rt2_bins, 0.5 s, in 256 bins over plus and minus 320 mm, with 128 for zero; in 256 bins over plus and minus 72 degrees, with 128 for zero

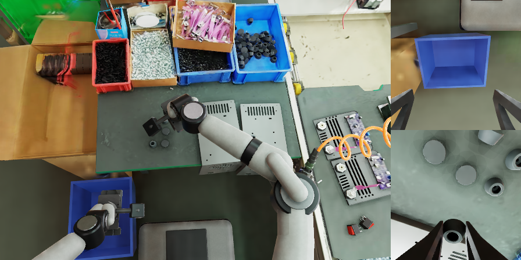R 542 22 62, 1 0 -100, 87 49 0, 24. L 274 242 -63, -1 -2 -100, -100 1 1, 89. Base. Camera 228 25 907, 32 -6 -94, -5 -100 5

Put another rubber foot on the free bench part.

0 125 178 121 128 128 129 218 128 128 128 128 128 128 2 128 128 128
